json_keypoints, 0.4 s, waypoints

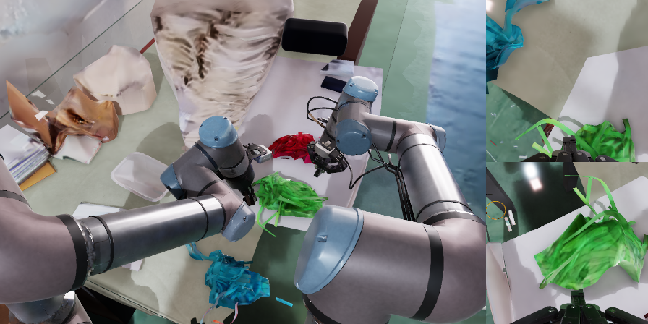R 652 -89 118, -11 14 -98, 43 90 8, 0. L 511 76 118, 13 -25 -96, 89 45 0, 0. Camera 7 -44 953, 59 17 -79, 28 -96 0
{"right": {"points": [665.3, -106.4, 235.8, 648.0, -98.6, 116.8, 656.6, -80.3, 118.5]}, "left": {"points": [495.3, 105.8, 232.8, 519.9, 80.5, 117.7, 502.1, 71.5, 117.6]}}

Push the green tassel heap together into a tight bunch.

{"right": {"points": [689.8, -116.9, 199.4, 672.7, -108.3, 80.5, 682.2, -90.8, 82.2]}, "left": {"points": [526.8, 99.9, 199.3, 549.0, 73.9, 83.8, 530.2, 67.2, 83.4]}}
